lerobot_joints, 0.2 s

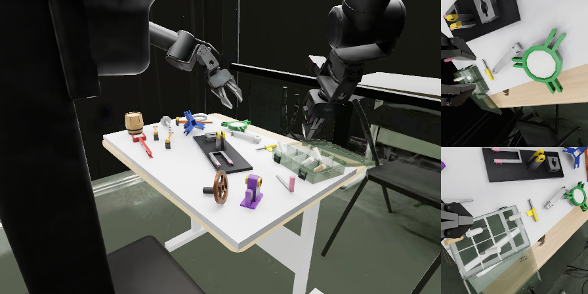R joints 75 -116 -31 -105 -68 15 16, 362 -295 136, 13 40 -91, 85 -52 -11, 0. L joints 130 130 98 -98 179 -3 32, 422 68 143, 18 -66 -73, 83 -29 47, 38. Camera -279 -695 402, 59 71 -40, 77 -64 0
{"right_j1.pos": 74.7, "right_j2.pos": -116.0, "right_j3.pos": -30.7, "right_j4.pos": -104.7, "right_j5.pos": -68.4, "right_j6.pos": 15.2, "right_j7.pos": 15.5, "right_grip.pos": 0, "left_j1.pos": 130.2, "left_j2.pos": 130.3, "left_j3.pos": 98.0, "left_j4.pos": -98.0, "left_j5.pos": 179.2, "left_j6.pos": -2.9, "left_j7.pos": 32.0, "left_grip.pos": 36}

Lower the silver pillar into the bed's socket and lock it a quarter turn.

{"right_j1.pos": 74.3, "right_j2.pos": -115.8, "right_j3.pos": -30.7, "right_j4.pos": -104.7, "right_j5.pos": -68.4, "right_j6.pos": 15.4, "right_j7.pos": 15.6, "right_grip.pos": 0, "left_j1.pos": 139.0, "left_j2.pos": 135.3, "left_j3.pos": 109.0, "left_j4.pos": -95.3, "left_j5.pos": 179.3, "left_j6.pos": -10.2, "left_j7.pos": 38.8, "left_grip.pos": 36}
